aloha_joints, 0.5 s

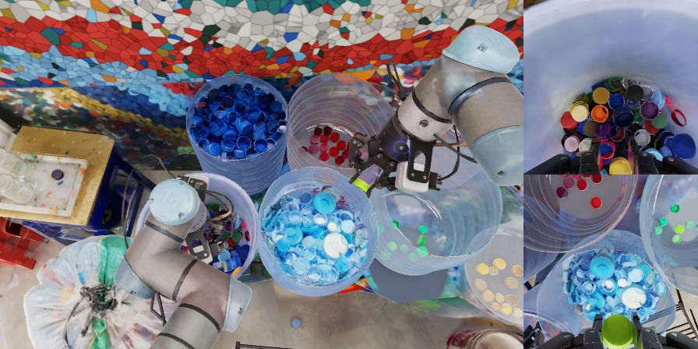R joints 86 -86 80 -74 -73 -137, 488 -207 385, -14 31 -94, -74 -66 -10, 31. L joints 51 -78 104 -121 -86 -193, 533 143 169, 10 1 -99, -43 -90 -5, 32. Camera 299 41 1005, 37 -9 -92, -23 -97 0
[0.884, -1.355, 1.814, -2.118, -1.501, -3.370, 0.37, 1.498, -1.499, 1.391, -1.294, -1.281, -2.392, 0.36]

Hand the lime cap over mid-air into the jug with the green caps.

[0.902, -1.305, 1.841, -2.195, -1.495, -3.726, 0.37, 1.497, -1.573, 1.465, -1.421, -1.408, -2.391, 0.00]
